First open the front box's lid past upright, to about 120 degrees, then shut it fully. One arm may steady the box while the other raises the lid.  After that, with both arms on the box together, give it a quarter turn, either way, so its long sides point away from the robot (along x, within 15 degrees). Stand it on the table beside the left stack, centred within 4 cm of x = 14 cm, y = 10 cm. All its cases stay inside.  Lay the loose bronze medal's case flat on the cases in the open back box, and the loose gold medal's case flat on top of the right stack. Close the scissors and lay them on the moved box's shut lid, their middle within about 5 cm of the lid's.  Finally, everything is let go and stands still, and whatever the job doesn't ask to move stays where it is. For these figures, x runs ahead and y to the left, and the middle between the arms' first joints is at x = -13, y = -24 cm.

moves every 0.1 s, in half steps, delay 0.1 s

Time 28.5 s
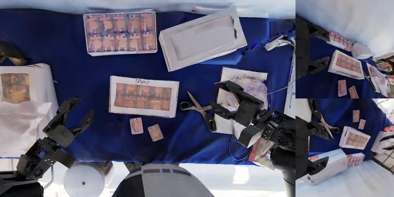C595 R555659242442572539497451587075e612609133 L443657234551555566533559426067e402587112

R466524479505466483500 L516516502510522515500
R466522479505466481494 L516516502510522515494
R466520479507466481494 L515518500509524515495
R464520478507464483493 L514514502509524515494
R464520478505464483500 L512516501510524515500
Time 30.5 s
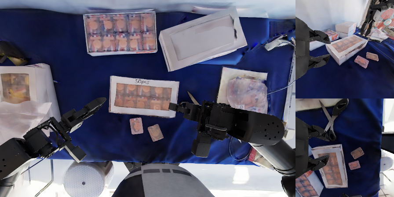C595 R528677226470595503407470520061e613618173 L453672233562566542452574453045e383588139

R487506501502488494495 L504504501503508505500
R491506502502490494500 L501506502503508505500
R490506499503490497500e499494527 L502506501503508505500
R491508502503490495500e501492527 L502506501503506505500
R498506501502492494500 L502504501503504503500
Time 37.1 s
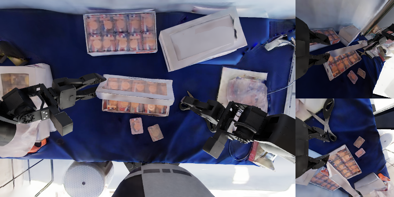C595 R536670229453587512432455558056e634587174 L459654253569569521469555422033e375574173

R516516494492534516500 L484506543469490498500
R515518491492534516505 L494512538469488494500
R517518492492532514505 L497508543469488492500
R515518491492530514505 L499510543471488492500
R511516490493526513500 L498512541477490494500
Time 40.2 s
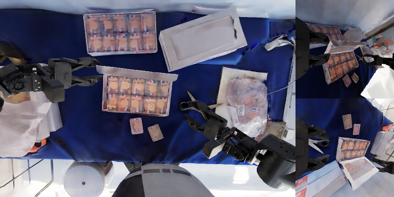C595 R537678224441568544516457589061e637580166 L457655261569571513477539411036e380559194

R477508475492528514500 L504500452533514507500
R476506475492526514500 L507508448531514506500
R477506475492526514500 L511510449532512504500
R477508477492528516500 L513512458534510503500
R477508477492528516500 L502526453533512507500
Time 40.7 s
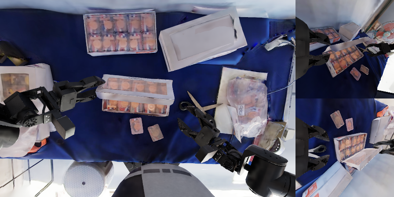C595 R532680220445563555543465583061e634587161 L457659248565572524460559430036e376582163

R479508478492528514500 L503542451531512508500
R479508478494528515500 L503550451531512508500
R477508477493528517500 L508554461531514508500
R480510474492528516500 L509558467530514510500
R479508476492528514500 L504534478515508504500
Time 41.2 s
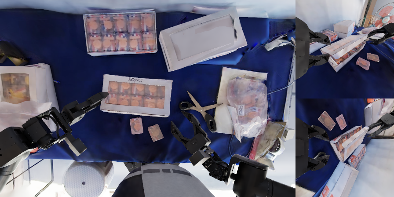C595 R527681215452559565567477570061e629596153 L456671238562569538446572457036e381590147

R479510478492528514500e466536448 L498512485
R476510479492528516500e463534445 L487502501
R482510483492528514500 L481504503
R481510487494528515500 L476502504
R478512488494528515500 L476498504
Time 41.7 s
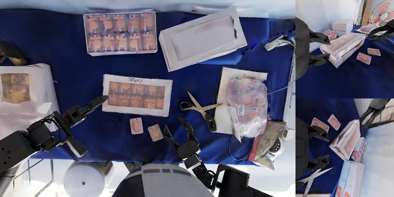C595 R522683211462557572585491552061e621604142 L454674236562568539444573461036e382590144

R481518495494520509500 L484492504
R484516504497510505500 L491488502
R491512512 L498488501
R493510513499504502500 L500490500
R493506513 L502490501
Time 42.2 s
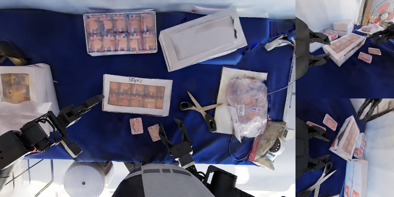C595 R518686210467558575591499541061e614610137 L451673236562568539444573460036e382589144

R495504511499504502500 L500492500
R497506512 L502492501
R497506512502504501500 L502492501
R496504514 L502492501
R497502510 L502494501
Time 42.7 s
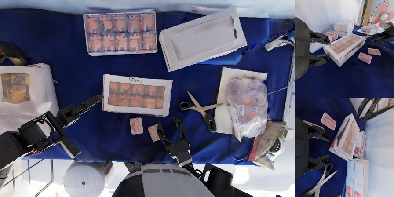C595 R517688212469558575592500539061e611612136 L450671236562568539444573460036e382588143

R498500506 L502496499
R499500504 L502498499
R501498504
R501498504
R499498504
R499498504
R499498504
R499498504
R499498504
R501498504
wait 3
R499502504 L506500516495512511500
R498504506 L511502530490524522500
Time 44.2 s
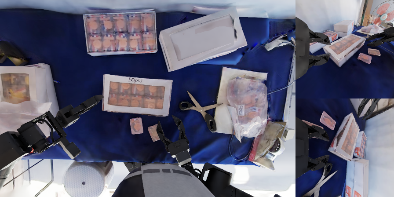C595 R517688212469557576592500538061e611613136 L451671236562569537443572460036e381586147

R498504508 L509500544491530527492
R500506506 L513502537490528522492
R501504504 L500504525493520519493
R501504504 L485512517489522526492e530346677
R498504506 L503514521485528527493e560386673
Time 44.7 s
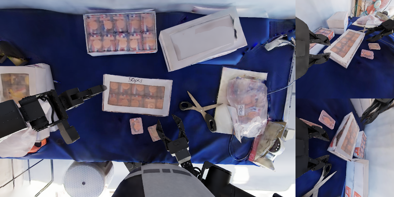C595 R516689214469557576592500538061e610614136 L454670245555581520425558468029e376565182

R498506506 L511508538488534530490
R498506506 L510506540489532528492
R498506506 L511504544489530528489
R498506506 L511504546489530528492
R498506506 L512506549489530526491
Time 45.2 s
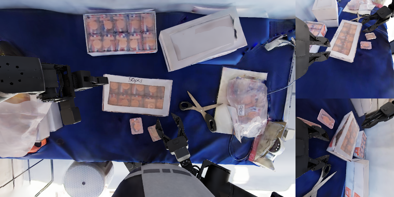C595 R516690215469557576592500538061e609615137 L456672252536593496408535485015e395547217

R498504506 L511508553491530527494
R498504508 L512516555491530527494
R498504508 L516524556489530526500
R498504508 L511546536493518519495
R497504505 L508556517500506508500
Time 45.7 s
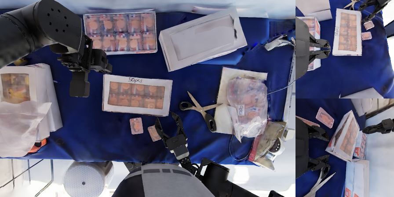C595 R515691217469557576592500538061e608616137 L459675264512597480401514507001e421549236

R497502503 L499544498
R497502503 L501534498
R497502503 L500532500
R497502503 L501532498
L502520501
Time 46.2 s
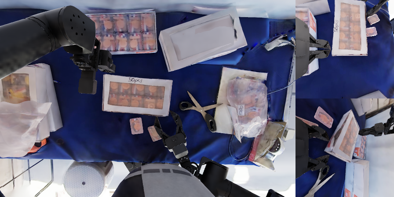C595 R514691218469557576592500538061e607617138 L459685264510597480401512508000e427557238

L501516502
R499502502 L503514503
L502516501
L501514502e496520499
R499502502 L501512502e494518498
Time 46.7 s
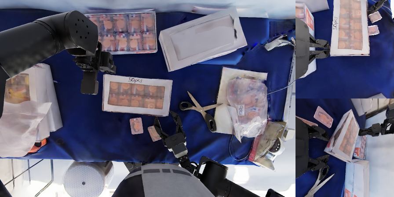C595 R514691218469557576592500538061e607617138 L459689263510597480401511509000e427560239

L503510503
L501510502
R499500502 L499510502
L501506502
L503502503
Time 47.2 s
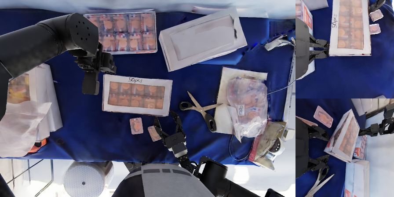C595 R514691218469557576592500538061e607617138 L458692263510597480401512508000e427562239

L503500505
L503500505
L503500503
hold
hold
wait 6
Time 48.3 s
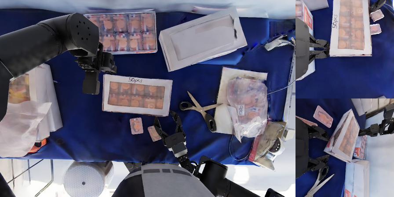C595 R514691218469557576592500538061e607617138 L459692263510598480401512508000e426562239

R495500505498498501500 L496500493
R491498512496496501500 L491498485500498500500
R491494518494492498500 L480496482500492500500
R493494517493488496500 L470496480498486501500
R495492519491482494500 L461498469498482501500
R495492526489480493500 L456500464498478501500
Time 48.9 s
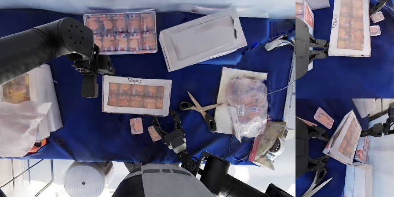C595 R512692219464563569589501546062e608618142 L456691261512598482401512501000e421560236

R493488535488476491500 L448498453496474501500
R489486543487472488500 L447498449498470501500
R487480550487470488500 L448496445498470501500
R485478556489470487500 L455496445496470499500
R483476564491472487500 L458496446496468499500
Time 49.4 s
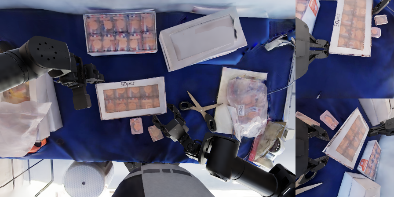C595 R510693223457578545574502567064e608621158 L445691252515598485403511477000e406556228

R481476565491472487500e452530597 L462496447496468499500
R479478565491472485500e445524608 L467496444497470497500
R474478566494474484500 L471496445497470497500e439502434
R473480565496472482500 L475496444496468499500
R470482560494470482500 L479496447496468499500
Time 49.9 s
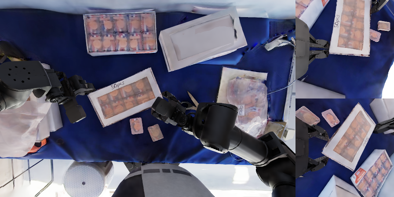C595 R506691233461589523553502584064e597626184 L436690242519598490414512451000e391555214

R466482557494470482500e447456639 L483496446497470497500
R464482557496470482500e447438639 L485496446499468498500
R465486555498468483500 L491496448499468498500
R463486552500468484500 L495494447497468497500
R462488550503470490500 L497496450497470495500
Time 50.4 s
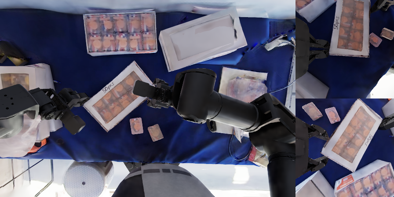C595 R500689243473596506528502596064e584614214 L430689232520598496431511428000e380557197

R461486548504470499500e475410578 L500496452499472496500e473518421
R464488542506472502500e479416563 L504496453499474498500e488492458
R468490537504472499500 L507496458499474498500
R464492534504474501500 L505496458499476498500
R463492532504476501500 L505496458497478497500
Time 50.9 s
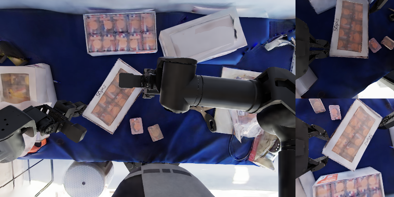C595 R492687251475597499504502600064e576596231 L428688223521598502452512413000e376556185

R462492525504476501500 L505496458497480497500
R460492525504476501500 L506496460499480498500
R459492520501476502500 L506496462499480498500
R458492518501476502500 L508496463499480498500
R457492515502476501500 L509496465499478498500
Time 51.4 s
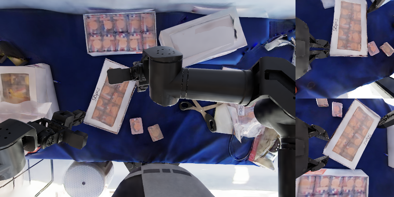C595 R484686257475597495484501599064e568588236 L427687216521598506470512405000e377550185

R458492512502476501500 L509496465499478498500
R456492509501478502500e465500499 L511496466499480498500
R455494505499478502500e466508497 L511496468499482498500
R452494502499480504500 L511496468499482498500
R451494499499478504500 L510496470499480498500
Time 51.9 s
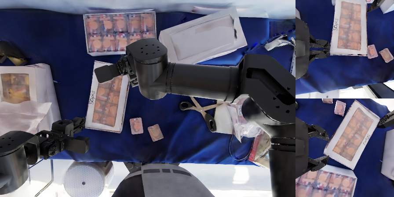C595 R475684261477597491465500594064e559586236 L427687208520598510489512401000e377548184

R460496494499482502500 L510496476499484498500
R465498493499488504500 L511496480499490498500
R497478489497494505500 L503466488
R527454491e547504502 L495438495
R524462496e536498503 L493454504
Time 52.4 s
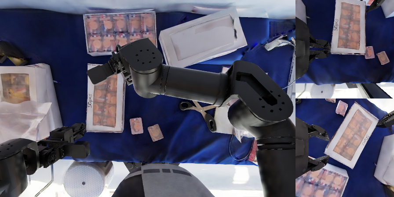C595 R472681262477597489455500589063e557594233 L428682204520597510499511401000e377544183

R508486502 L493486504
L500500500
hold
hold
hold
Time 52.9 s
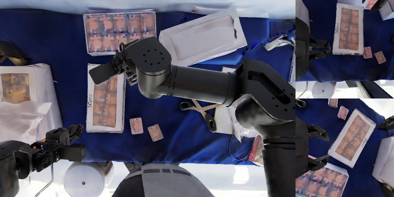C595 R473677262476596488454500589062e561594233 L427679204520597511499511401000e380536184

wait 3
R520518487500506500504 L501474502499500496514
R540536473500512500500 L505448503498500491511
R544540466498512499500 L499446504498500493509
R515536452498518499510 L501466502496500491523
R491536442500526500510 L507482504496502484521
R478530441498520501508 L500492506495502486516
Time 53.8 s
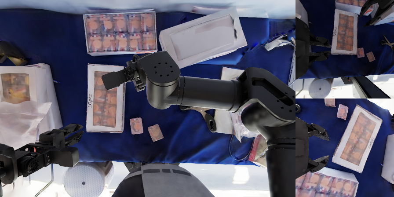C595 R481685255476597493468499595069e567600230 L431669204530595508499509400020e384526183

R479528439498522501512 L498496506495500486526
R480530441499528502510 L504498507496500484522
R478528441497522503507 L503500505495500486517
R478530441497522503512 L505500505496500484527
R480532443499528502510 L509498506496502482522
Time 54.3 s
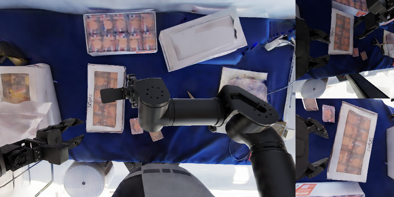C595 R477693242475597498489499599084e563613220 L433668205543590504499505400052e383528182

R479528439496522501507 L502500507497502487516
R479510463496510501500 L506500508494500484527
R479498492 L511500505493500480522
R481494503 L503502505497500487517
R483494502 L497504503499500496507
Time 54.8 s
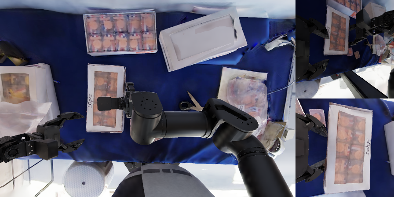C595 R472697233474597500501501600092e558621212 L436667207557582500499501400088e380534180

R473490501 L496502499
R463486501
R449482499501498511500
R440476501501498519500
R436476500501498521500
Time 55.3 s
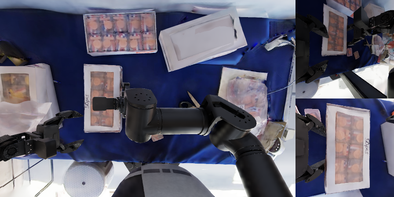C595 R467696234472596500502500600093e555618214 L436667207558582500499501400093e380535180

R439478496501500519500
R444478494501500519500e497494505
R445478496499498518500
R449478499500498516500
R453480498500500515500
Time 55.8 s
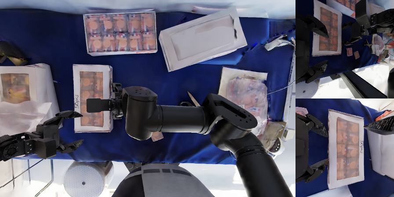C595 R455692233459591501502500600093e555618215 L436667207558582500499500400093e380536180

R455480498502498515500
R455480498502498515500e496508491
R459484498500498515500e497510489
R458484493500500515500
R460482494500500515500
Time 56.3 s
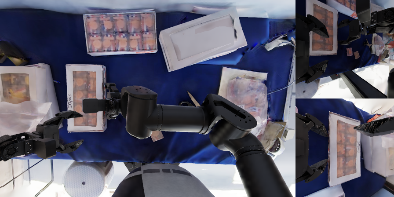C595 R448690233450586502502500600093e555618214 L436667207558582500499500400093e380536180

R462482494499498512500
R464484495499498512500
R466484497501498511500
R480480497502498509500
R497476497
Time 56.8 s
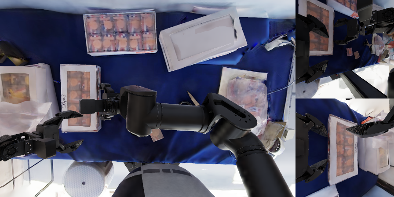C595 R441687233443582501503500600093e555618215 L436667207558582500499500400093e380535180

R502476499
R506482502
R507488504
R506490502
R506490502
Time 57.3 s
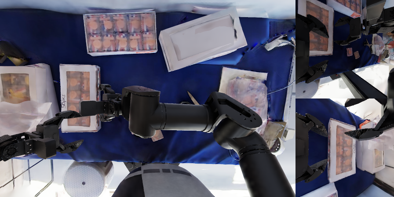C595 R442683232441581501501500600093e557617216 L436667207558582500499500400093e380535180

R506490502
R507490504
R503492503
R499496504
hold
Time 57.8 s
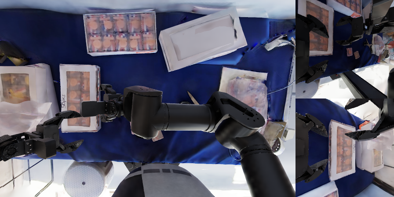C595 R443681232441581501501500600093e560617216 L436667207558582500499500400093e379536180

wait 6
R530494496 L517508498
R558488491 L535516495501498498500
R572488492500498500500 L550516492500496492500
R566494478499492504500 L548516490500496492500
R566502468499490504500 L545516493500496494500
